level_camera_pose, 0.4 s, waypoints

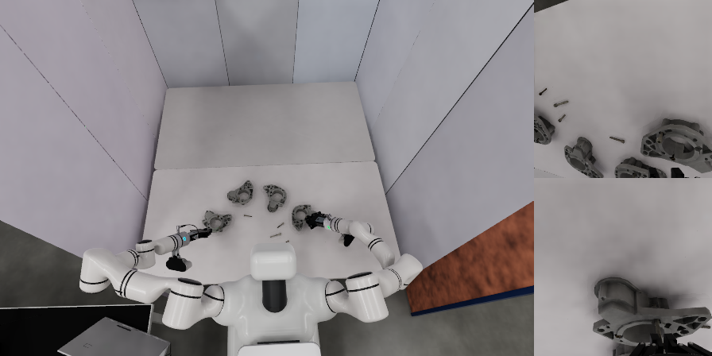R 177 1320 512, -53 73 43, -63 0 -78, 8. L -267 1243 427, 46 74 49, -89 40 23, 19. Camera 1386, -1 88 48, 100 1 0
R544830378447573543437500422008 L433811357546574549411540523019

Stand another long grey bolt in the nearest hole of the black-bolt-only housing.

R544832378447573543437500422000 L433811357546574549411540523020
